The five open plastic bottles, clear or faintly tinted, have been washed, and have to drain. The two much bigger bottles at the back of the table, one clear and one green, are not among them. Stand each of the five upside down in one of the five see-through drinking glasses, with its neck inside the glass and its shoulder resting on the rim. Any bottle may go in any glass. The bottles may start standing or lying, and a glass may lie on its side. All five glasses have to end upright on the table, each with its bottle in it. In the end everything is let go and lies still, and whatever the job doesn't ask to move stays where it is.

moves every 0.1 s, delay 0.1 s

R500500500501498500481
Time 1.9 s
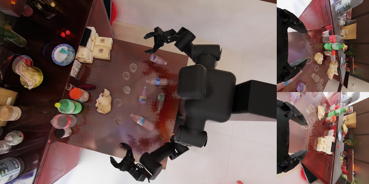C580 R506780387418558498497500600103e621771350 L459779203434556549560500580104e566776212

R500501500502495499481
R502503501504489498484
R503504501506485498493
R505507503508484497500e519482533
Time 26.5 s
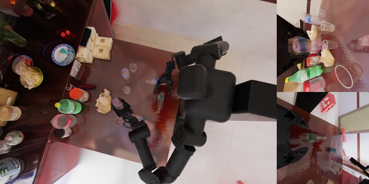C580 R549826301485568428402500521084e637754370 L456796284441553561428499431056e530736172

L502505502
L501505501
L502506501
L502506501
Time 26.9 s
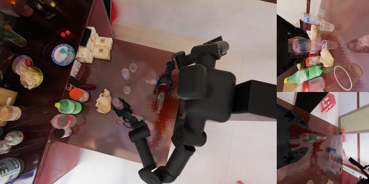C580 R549826301485568428402500521084e637754370 L456798284441553561428499431056e531737173

L502506501
L502506501
L502506501
L502506501
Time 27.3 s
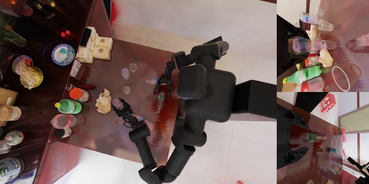C580 R549826301485568428402500521084e637754370 L457799284441553561428499431056e531738173

L501506501
L502506501
L502506501
L502506501
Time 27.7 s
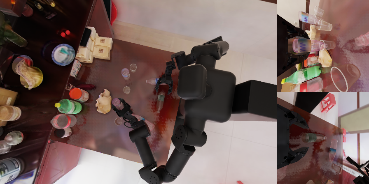C580 R549826301485568428402500521084e637754370 L456801284441553561428499431056e531739173

L502504501
L502503501
L502502501
L502502501
L502502501
L502502501
L502502500
hold
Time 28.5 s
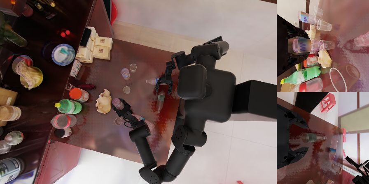C580 R549826301485568428402500521084e637754370 L457802284441553561428500431056e531739174

hold
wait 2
R499502498 L501500500500500500530
R499504496 L501500500500500500530
R499507492 L501499499500500500526
